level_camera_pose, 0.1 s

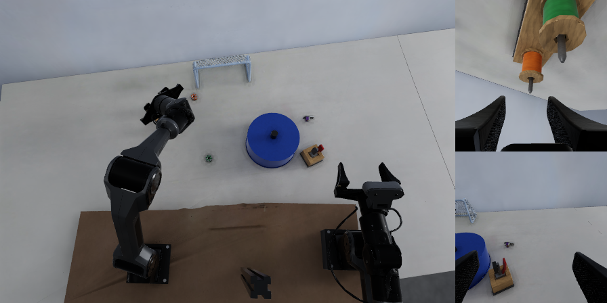R 341 779 221, 1 27 96, 100 1 -1, 100. L -244 895 483, -50 69 53, -68 6 -73, 46. Camera 991, -1 95 33, 100 1 0
R585695305501527596600501499100 L439724371450569553432506427046

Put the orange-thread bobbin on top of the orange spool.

L442721372454575547445518418047
